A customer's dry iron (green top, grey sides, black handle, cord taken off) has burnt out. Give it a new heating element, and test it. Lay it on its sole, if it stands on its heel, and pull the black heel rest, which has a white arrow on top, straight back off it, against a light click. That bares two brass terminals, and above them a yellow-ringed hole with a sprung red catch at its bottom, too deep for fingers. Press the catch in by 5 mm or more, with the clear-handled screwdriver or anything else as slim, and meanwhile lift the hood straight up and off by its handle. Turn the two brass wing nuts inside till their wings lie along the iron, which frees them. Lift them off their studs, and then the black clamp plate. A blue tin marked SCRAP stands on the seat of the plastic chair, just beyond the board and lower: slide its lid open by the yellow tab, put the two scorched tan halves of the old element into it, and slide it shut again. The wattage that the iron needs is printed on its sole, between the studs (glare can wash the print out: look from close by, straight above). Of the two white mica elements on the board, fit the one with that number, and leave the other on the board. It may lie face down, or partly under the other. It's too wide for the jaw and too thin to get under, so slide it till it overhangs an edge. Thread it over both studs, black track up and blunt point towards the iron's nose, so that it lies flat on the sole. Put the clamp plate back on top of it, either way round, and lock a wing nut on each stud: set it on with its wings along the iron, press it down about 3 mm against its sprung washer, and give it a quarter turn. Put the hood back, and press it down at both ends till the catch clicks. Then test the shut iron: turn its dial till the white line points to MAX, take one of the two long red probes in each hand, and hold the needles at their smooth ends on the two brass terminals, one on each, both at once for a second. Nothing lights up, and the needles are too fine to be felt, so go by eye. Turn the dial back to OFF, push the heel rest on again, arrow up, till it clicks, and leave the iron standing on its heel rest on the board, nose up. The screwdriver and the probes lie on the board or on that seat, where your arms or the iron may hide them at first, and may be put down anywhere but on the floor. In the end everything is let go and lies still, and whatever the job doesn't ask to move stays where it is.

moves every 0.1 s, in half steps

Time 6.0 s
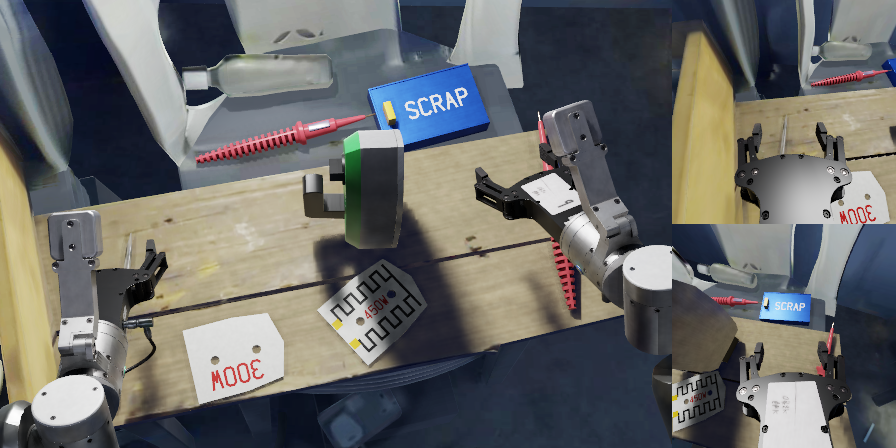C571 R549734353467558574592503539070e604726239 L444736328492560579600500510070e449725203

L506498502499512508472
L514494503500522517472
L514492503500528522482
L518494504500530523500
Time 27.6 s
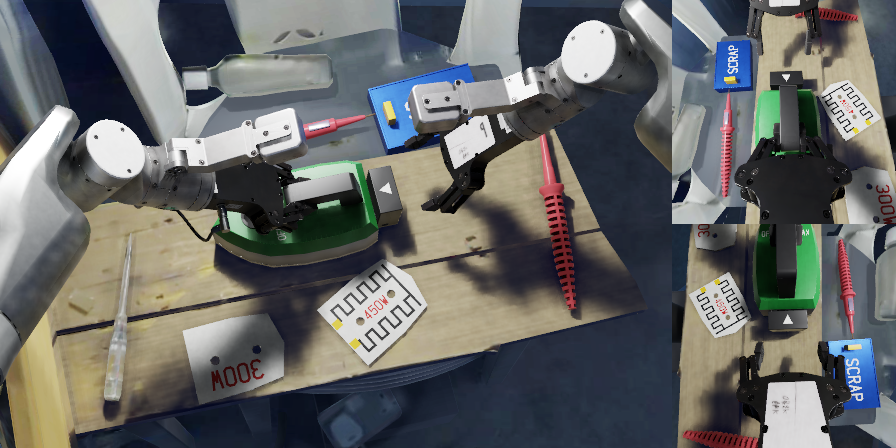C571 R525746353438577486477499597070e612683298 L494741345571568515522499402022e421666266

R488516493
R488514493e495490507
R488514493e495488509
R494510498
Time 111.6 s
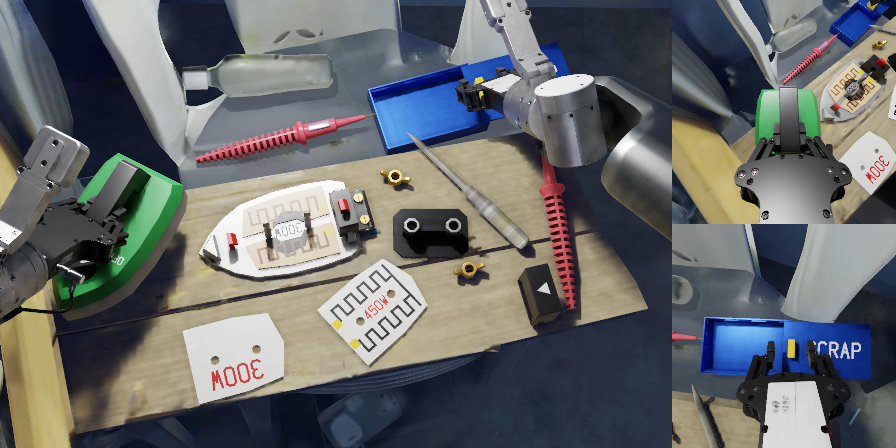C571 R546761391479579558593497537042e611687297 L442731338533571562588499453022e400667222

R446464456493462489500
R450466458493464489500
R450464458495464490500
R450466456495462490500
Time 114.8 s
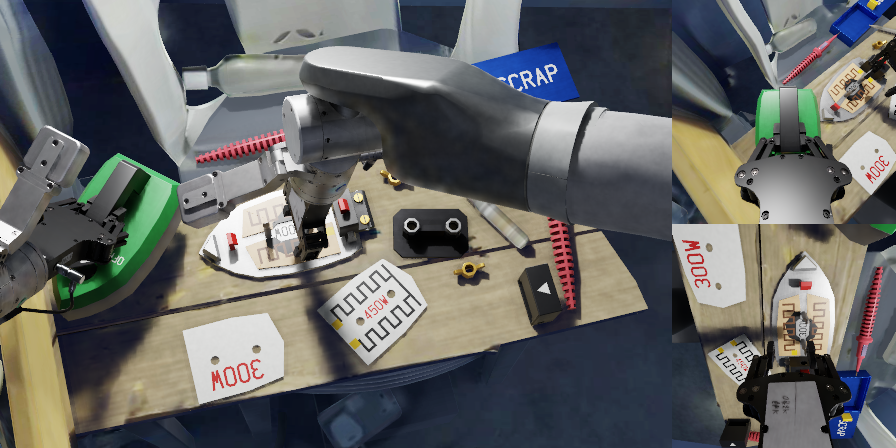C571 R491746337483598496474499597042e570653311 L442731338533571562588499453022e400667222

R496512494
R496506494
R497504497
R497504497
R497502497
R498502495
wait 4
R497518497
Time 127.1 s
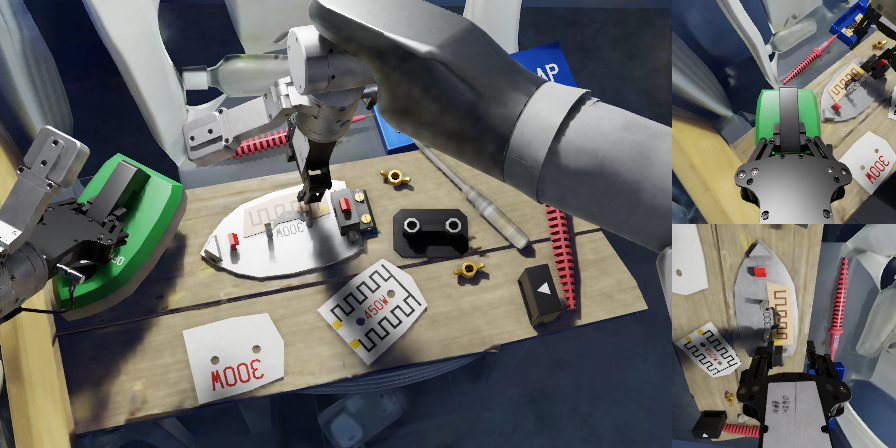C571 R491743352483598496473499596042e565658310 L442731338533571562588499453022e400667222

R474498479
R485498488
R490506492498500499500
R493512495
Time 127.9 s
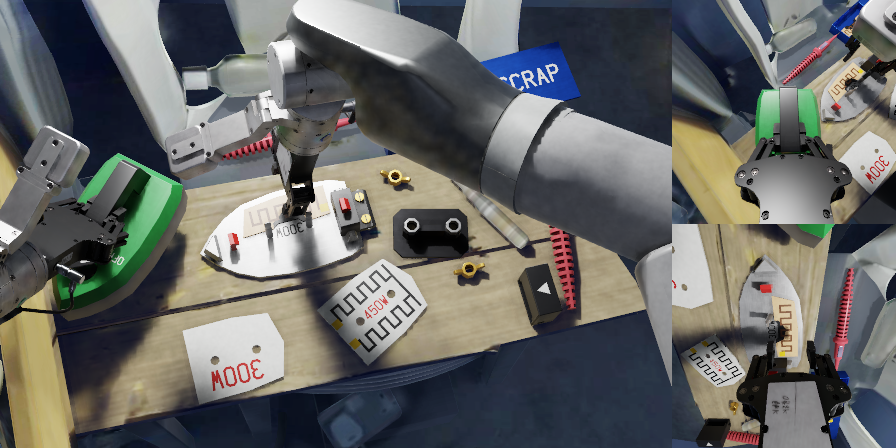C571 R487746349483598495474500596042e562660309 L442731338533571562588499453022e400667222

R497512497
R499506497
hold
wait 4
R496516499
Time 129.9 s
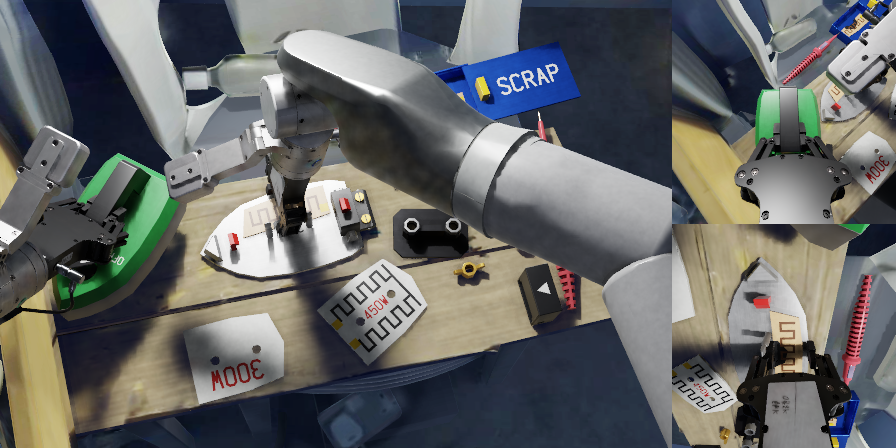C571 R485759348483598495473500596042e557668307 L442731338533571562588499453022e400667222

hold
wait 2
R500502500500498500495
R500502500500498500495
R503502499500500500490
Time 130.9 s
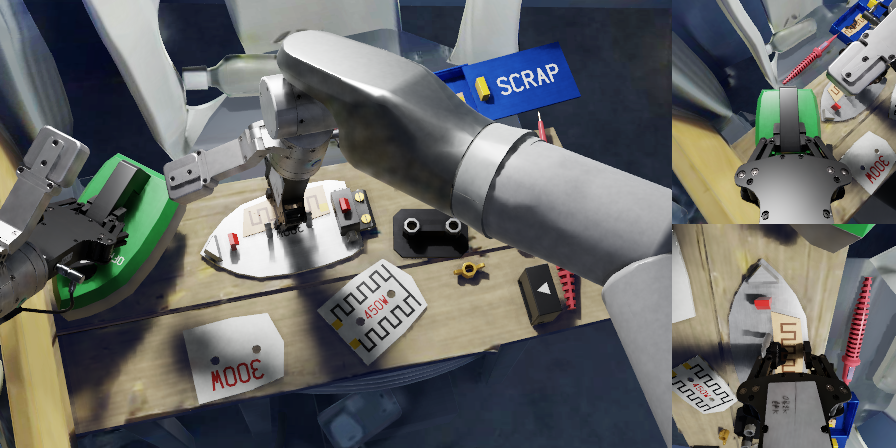C571 R484759348483598495472500596032e557668307 L442731338533571562588499453022e400667222

R502502501500500500495
R502500501500500500495
R502500501500500500495
R502502501500500500505
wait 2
R502486501
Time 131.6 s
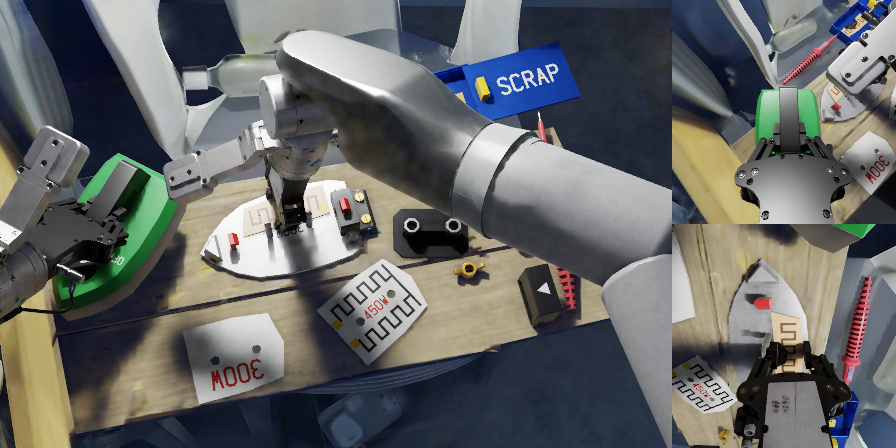C571 R485759348483598495472500596032e557667307 L442731338533571562588499453022e400667222

R502472501
R501442503
R499420504
R518442526
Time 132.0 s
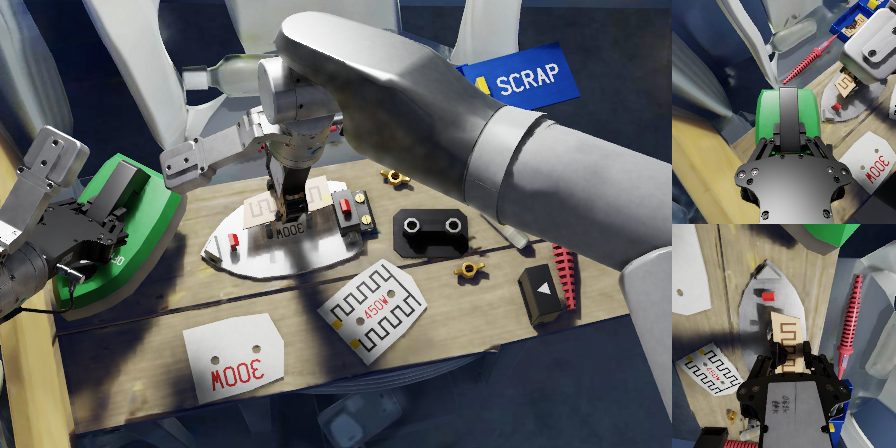C571 R486749348483598495471500596032e560662309 L442731338533571562588499453022e400667222

R541474545504498501500
R547492550
R545496551506502502500
R546498554507500503500
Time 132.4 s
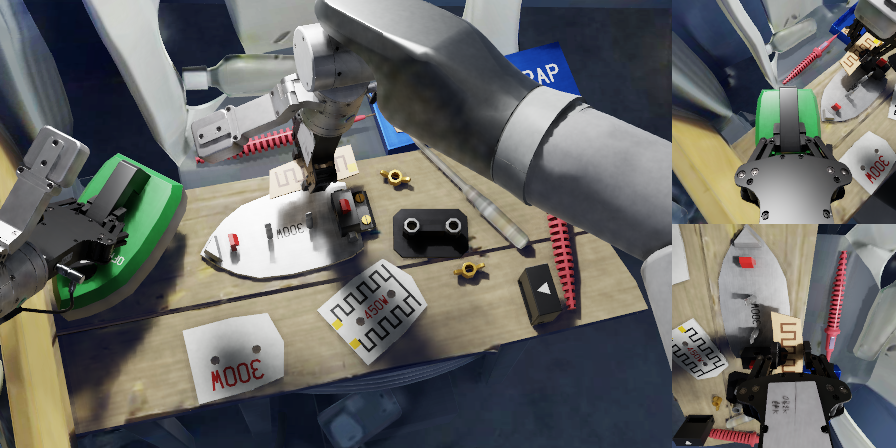C571 R494748357482598498471497596032e564661310 L442731338533571562588499453022e400667222

R552500556507500503500
R550504555509502504500
R551508558511502504500
R550510553509502504500
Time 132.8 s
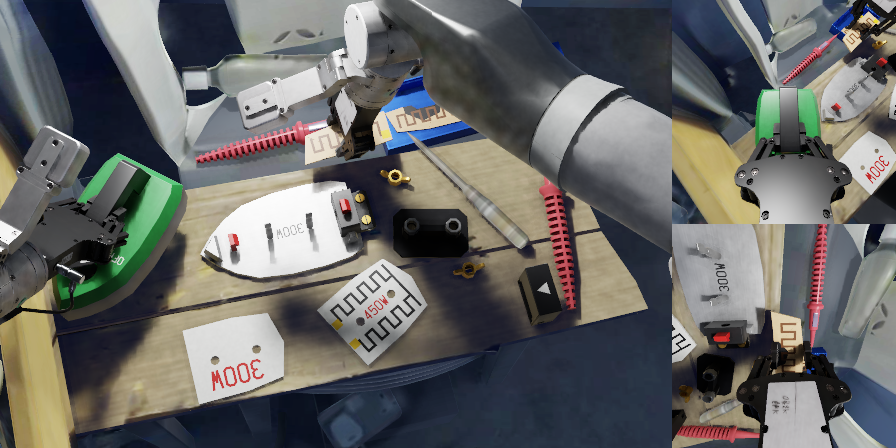C571 R504750368480598505471489595032e570662311 L442731338533571562588499453022e400667222

R549514551509502504500
R552520549511502504500
R555522546511502504500
R557526541509502504500
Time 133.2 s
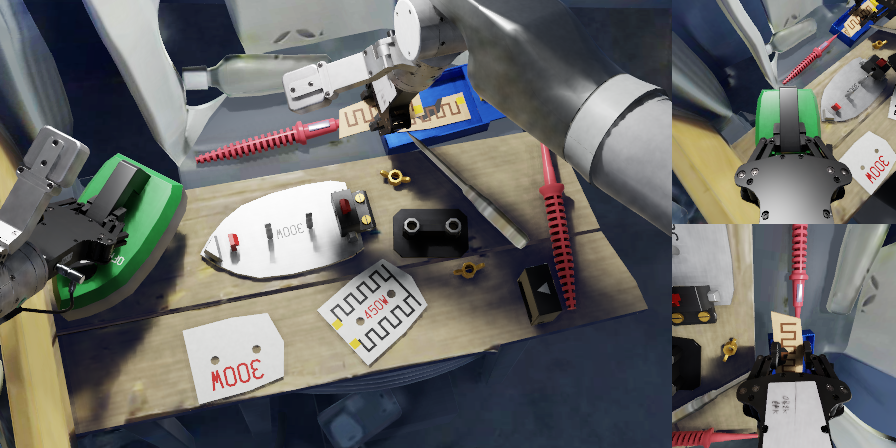C571 R514754378477596513472481594032e576664311 L442731338533571562588499453022e400667222

R555530536507500503500
R556530534506500500500
R554530533506502500500
R549528529e515530495
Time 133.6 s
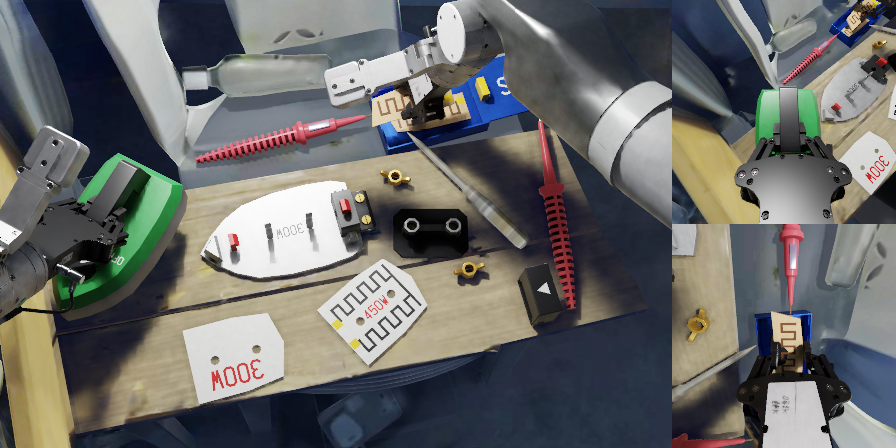C571 R524760385477596518471476593032e580668311 L442731338533571562588499453022e400667222

R543526523504502501500e510528495
R523516513
R514516508
R508520507
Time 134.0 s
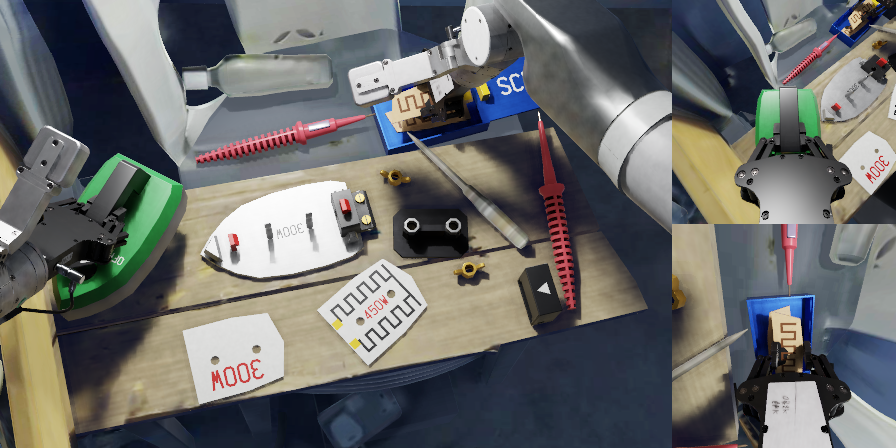C571 R530765388476595519473474593032e581672310 L442731338533571562588499453022e400667222

R505522504
R501512503
R499508502
R497510501
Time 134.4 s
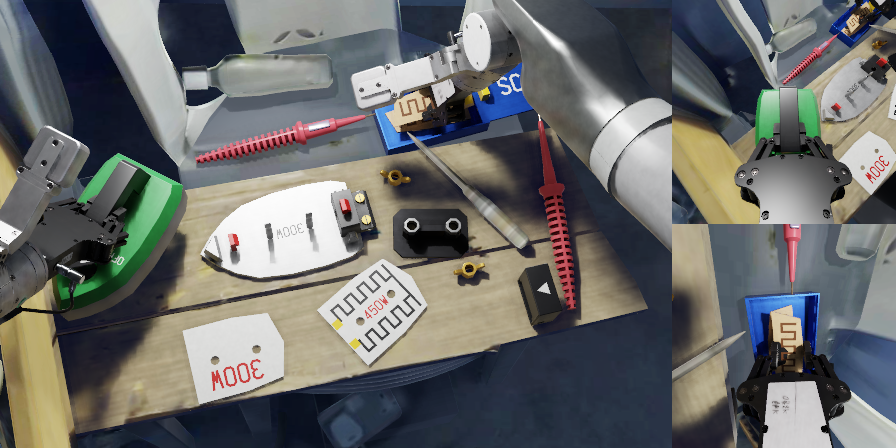C571 R530768388476595519473475593032e579675310 L442731338533571562588499453022e400667222

R497512501
R499512502
R499512502
R497508501
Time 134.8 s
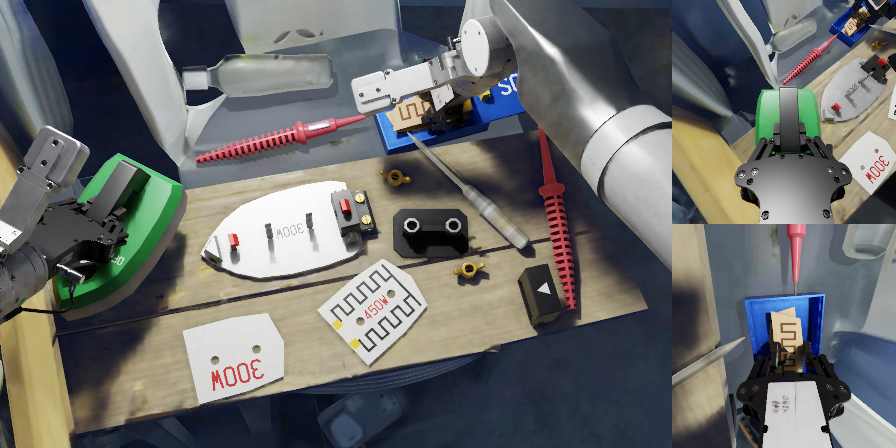C571 R530771388476595519473475593032e577676309 L442731338533571562588499453022e400667222

hold
R497496501
R499496502
R497496501
R499496502
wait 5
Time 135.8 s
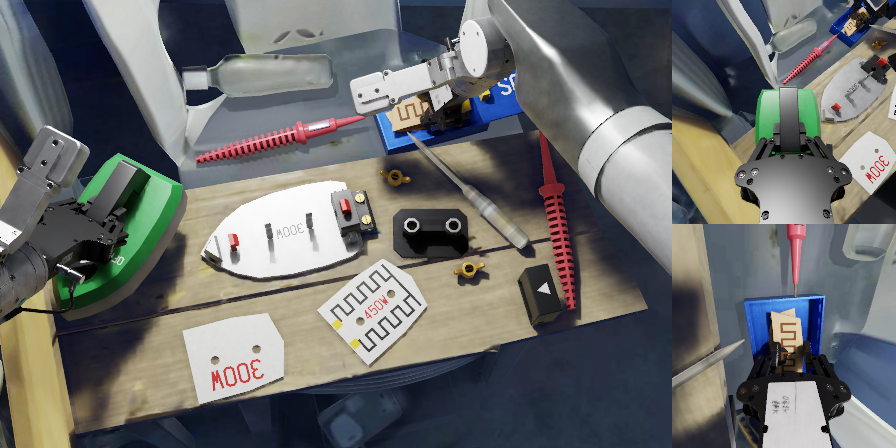C571 R530771388476595519473474593032e576677309 L442731338533571562588499453022e400667222

R500500500500500500514
R500500500500500500511
R500500500500500500507
hold
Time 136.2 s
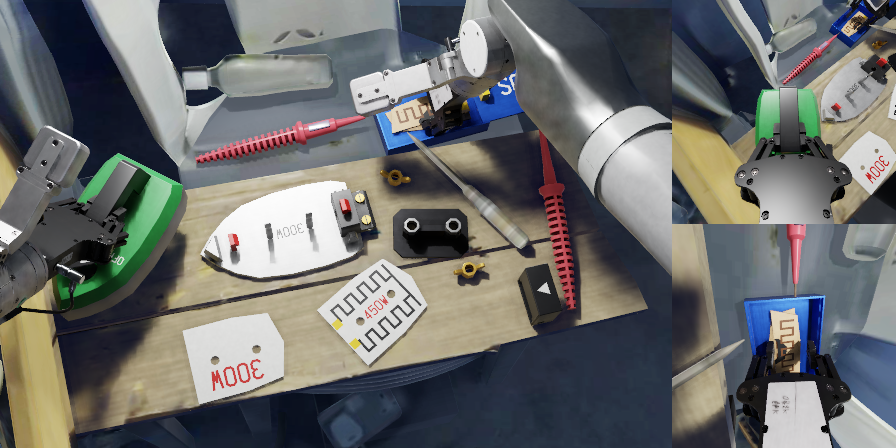C571 R530771388476595519473474593043e577676309 L442731338533571562588499453022e400667222

hold
hold
R502476501502502501500
R504450501501504503500
R513440505501518509500
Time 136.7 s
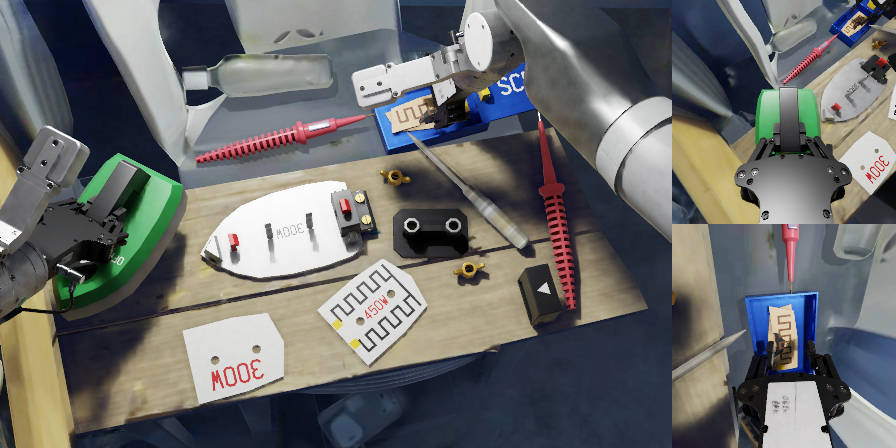C571 R531765388475595520477474594043e582673310 L442731338533571562588499453022e400667222

R524446505501532513500
R529458502503534516500
R529462502502534518500
R530468501500534517500
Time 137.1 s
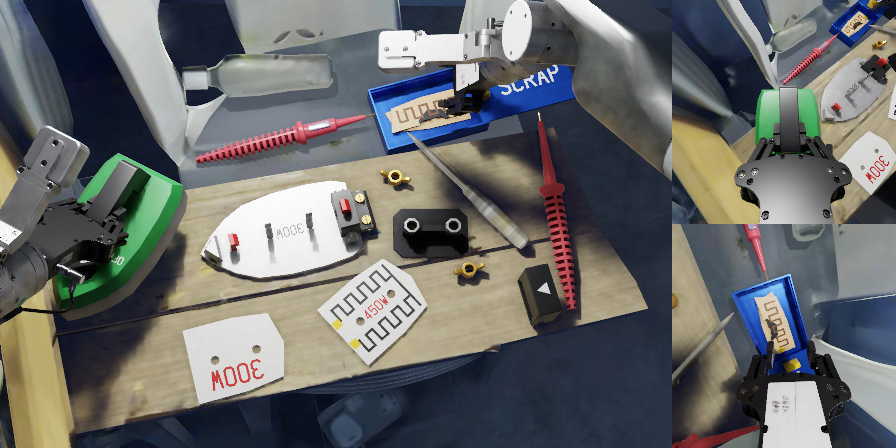C571 R536757389471591528504472596043e597669308 L442731338533571562588499453022e400667222

R530470501502534518500
R528476500502532518500
R527482495500532517500
R527486497500534517500
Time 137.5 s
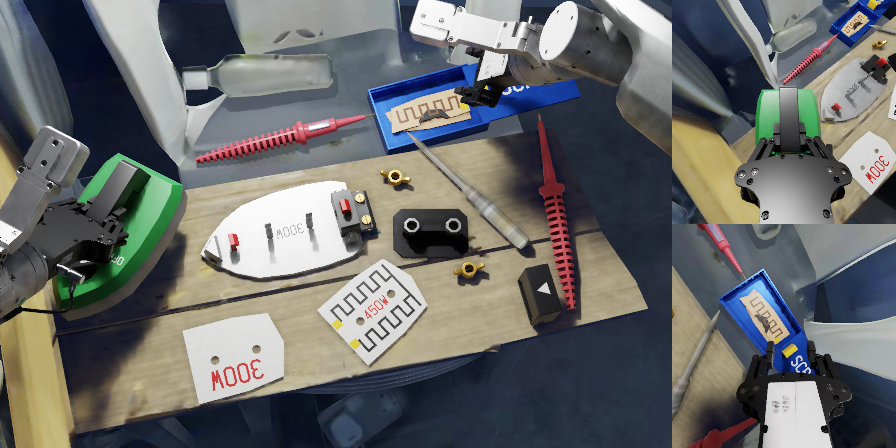C571 R542751390468587537531472591043e608670304 L442731338533571562588499453022e400667222

R527488497500534517500
R527492497500534517500
R525494497500534517500e537534471
R525496497498534516500e530538471
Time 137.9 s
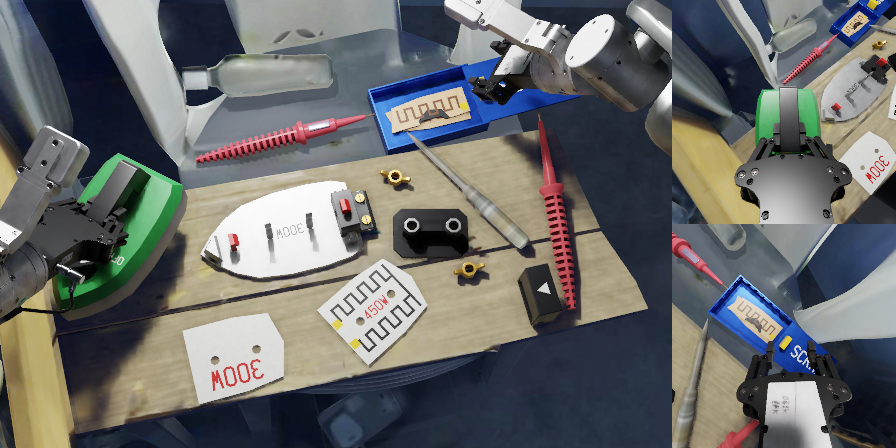C571 R547749390468583546555477580043e616674299 L442731338533571562588499453022e400667222

R523500496497534518500
R522502498500534517500
R522506498498534516500
R520510497496534516500
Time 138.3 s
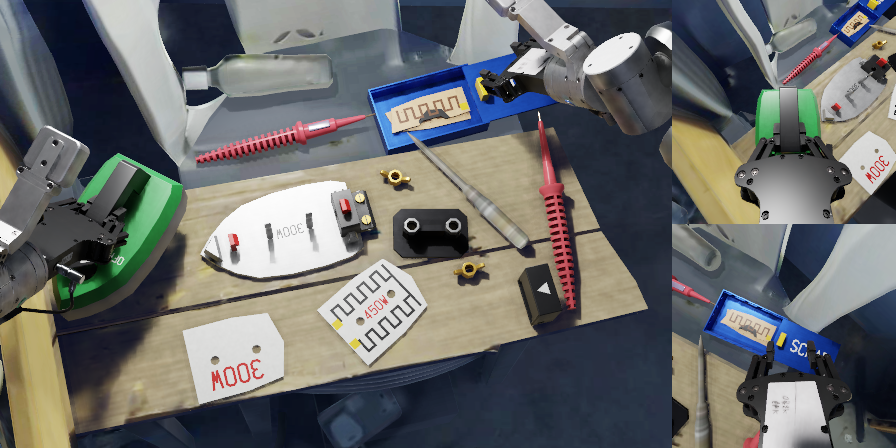C571 R552748391470579554576486563043e619681295 L442731338533571562588499453022e400667222

R522512500497534514500
R520514499497534514500
R517516500499534515500
R514522503497536514500
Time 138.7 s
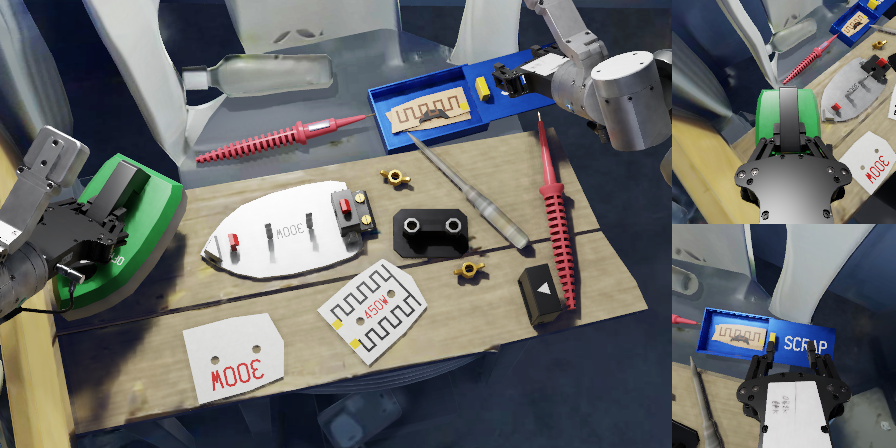C571 R557750392477577560591495541043e620686292 L442731338533571562588499453022e400667222

R510528502495534513500
R504520501497520507500
R500520500499506502500
R497518501
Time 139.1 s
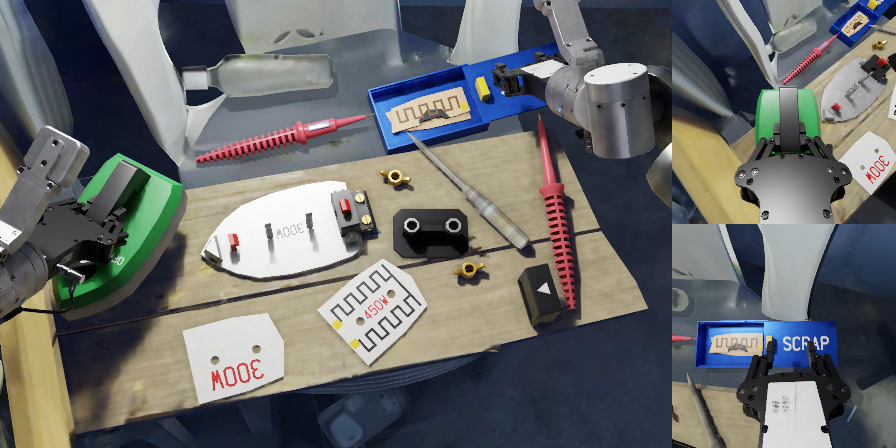C571 R557753393481576562595499530043e618690291 L442731338533571562588499453022e400667222

R498520499
R498522499497502501500
R498522499
R498520499
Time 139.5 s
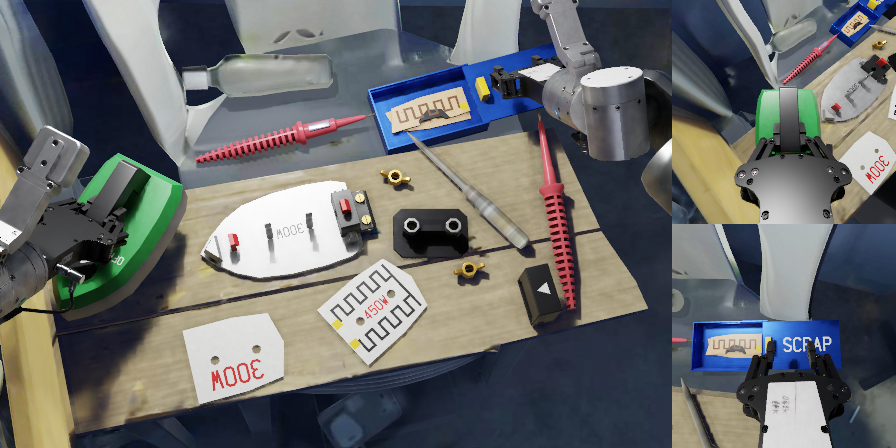C571 R557756394481576562596500529043e617691291 L442731338533571562588499453022e400667222

R498516499
R498512499e493512497
R499508497e495512496
R500506496
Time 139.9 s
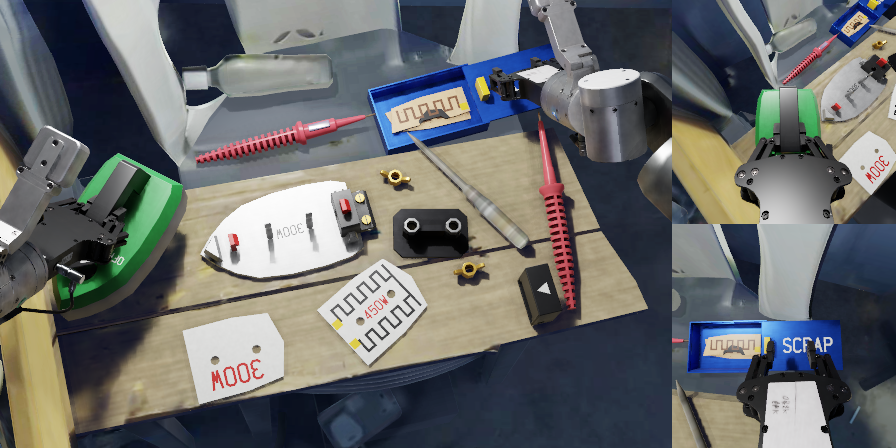C571 R557758394481577562596500529043e616692291 L442731338533571562588499453022e400667222

R499504497
R499504497
R499504497
hold
hold
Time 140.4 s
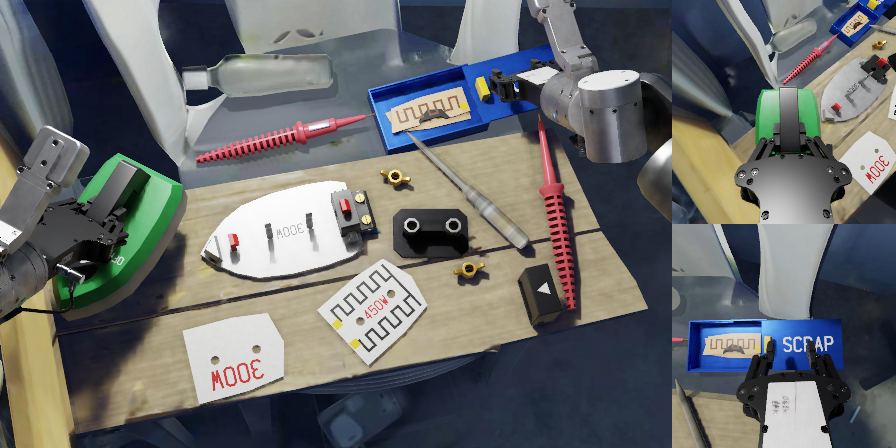C571 R557758393481577561596500529043e616693291 L442731338533571562588499453022e400667222

hold
hold
R497522507500500500460
R492542514500500500460
R490546509500500500471
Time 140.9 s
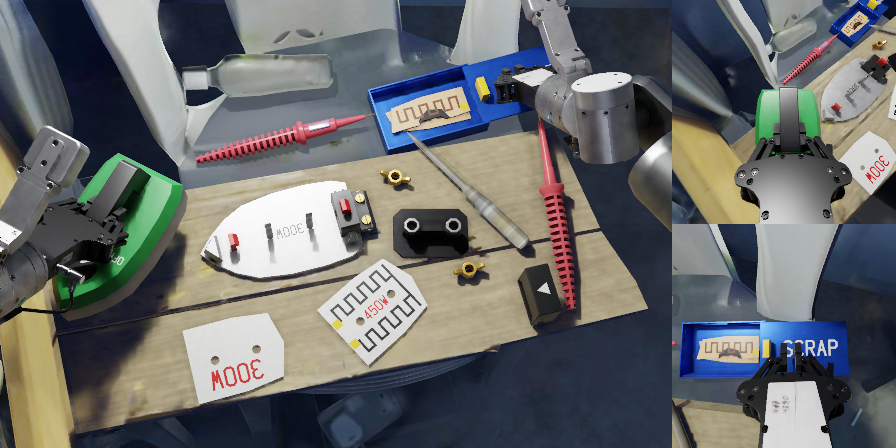C571 R556763395481577561596500529005e613694292 L442731338533571562588499453022e400667222

R488536504500500500491
R480520497
R471508491
R466500489
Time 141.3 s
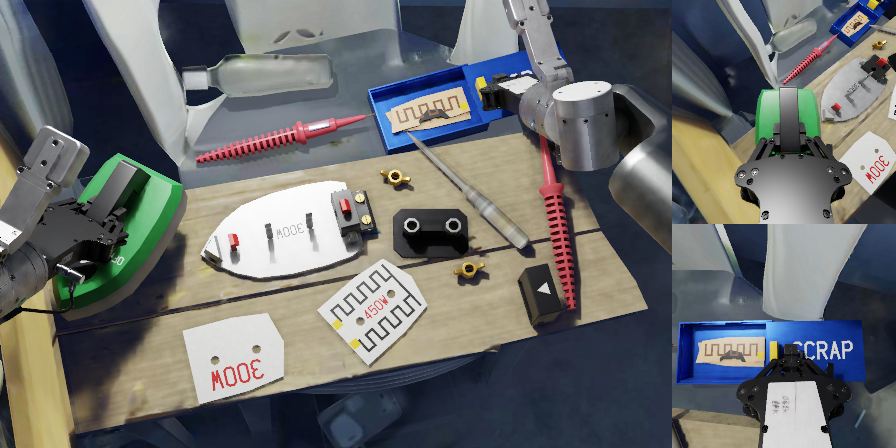C571 R552767395482577561596500529000e610696292 L442731338533571562588499453022e400667222

R464500488
R448500485
R432498481
R419498476
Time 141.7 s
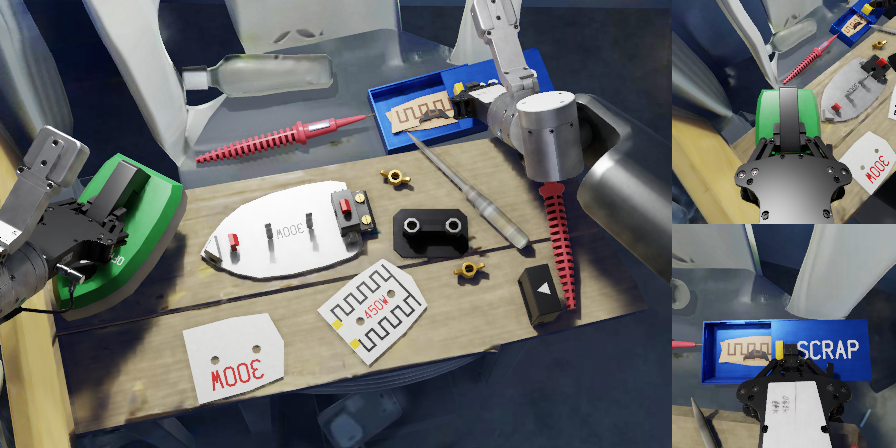C571 R543767392482577561596499529000e605698293 L442731338533571562588499453022e400667222

R423498477
R448498485e471520498
R454498487e474518496
R458500486
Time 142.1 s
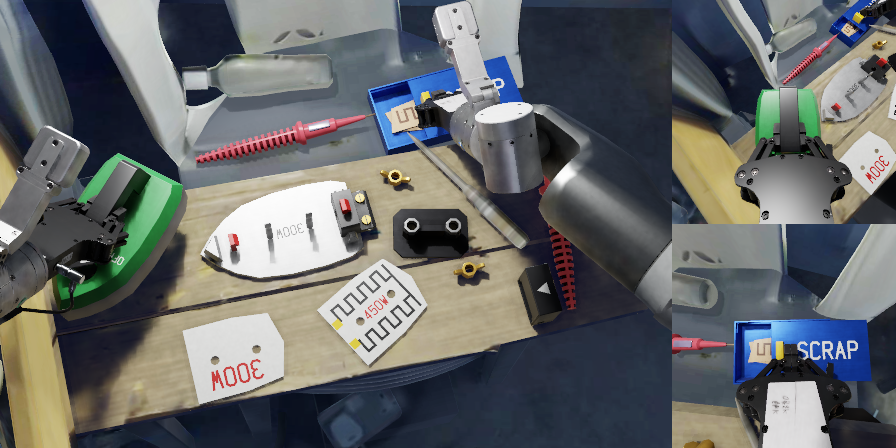C571 R532767389482577562596500529000e600702293 L442731338533571562588499453022e400667222

R454500485
R469498491
R475498493
R479500494
